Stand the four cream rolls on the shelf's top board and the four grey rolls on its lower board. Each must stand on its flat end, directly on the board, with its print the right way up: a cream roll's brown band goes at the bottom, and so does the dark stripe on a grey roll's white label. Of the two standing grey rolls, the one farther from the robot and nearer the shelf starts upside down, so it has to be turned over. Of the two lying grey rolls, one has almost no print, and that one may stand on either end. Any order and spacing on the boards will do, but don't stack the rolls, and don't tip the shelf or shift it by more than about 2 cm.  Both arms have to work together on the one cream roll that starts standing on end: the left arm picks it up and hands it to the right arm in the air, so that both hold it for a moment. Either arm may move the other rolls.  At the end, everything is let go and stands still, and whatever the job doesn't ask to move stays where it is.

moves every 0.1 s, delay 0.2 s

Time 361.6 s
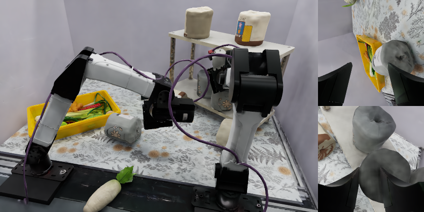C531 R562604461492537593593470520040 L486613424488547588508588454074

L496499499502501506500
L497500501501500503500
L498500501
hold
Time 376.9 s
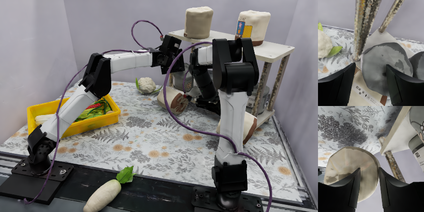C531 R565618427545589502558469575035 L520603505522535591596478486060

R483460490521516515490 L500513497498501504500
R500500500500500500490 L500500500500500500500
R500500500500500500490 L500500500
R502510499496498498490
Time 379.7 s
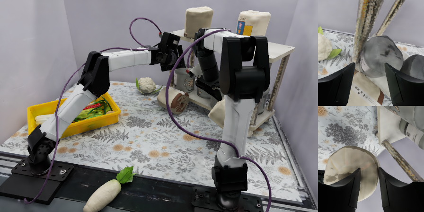C531 R560601425535591521575459552035 L520599505522533592596475486061

R486458504524517519490 L502492497505501501500
R485455506525516519490 L502493495506501502500
R485453507525515520490 L503493494506502503500
R485450508526514520490 L504493495505502502500
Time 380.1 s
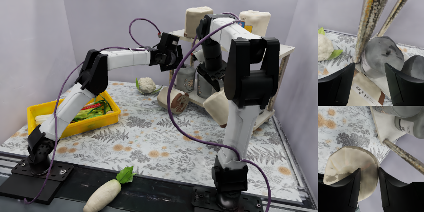C531 R557592425528590533584460536035 L519599505521531593596475486061

R486448508526514520490 L504493497504502502500
R487446509527513521490 L503495498503501501500
R487443510527512521490 L502497498502501502500
R488440511528512521490 L502499498
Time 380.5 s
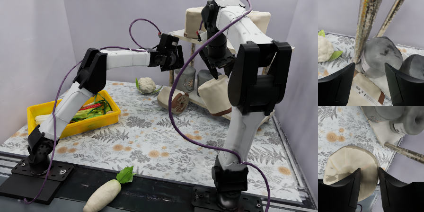C531 R553578424520584550593468516034 L519597504522528594596476485061

R488437513529511521490 L502499498
R489435513529511521490 L502499498
R491433514530511521490 L502500499
R494430517530511521490 L501499500
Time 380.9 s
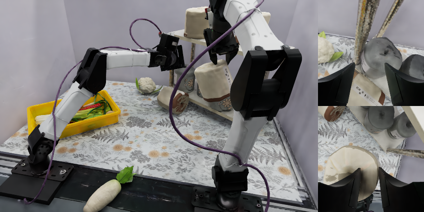C531 R551565424516574565598479501034 L519597504522527594596478484061

R496429519531511521490
R499428524531512521490
R500431529531513521490
R505436539530514521490 L500499497
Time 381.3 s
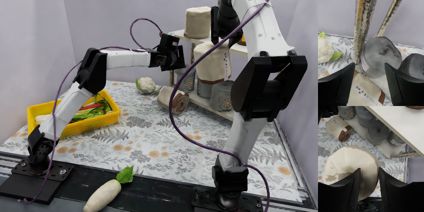C531 R551549425514561578599493487034 L520597503522527594596479483061

R509441547528515521490 L499498493501500500500
R519449557527518521490 L498498486501500500513
R526453564526519520490 L498497480501500500513
R531466567524519519490 L499496475501500500509
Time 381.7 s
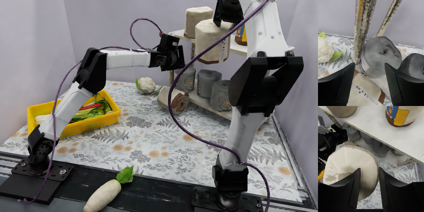C531 R552537429517549586597509476034 L520597503522527594596479483061

R534473569522518517490 L500496473
R530480559520513513490 L501501470504501505500
R525481550518509510490 L503505469506502511500
R516478535518505507490 L505509472508503517500
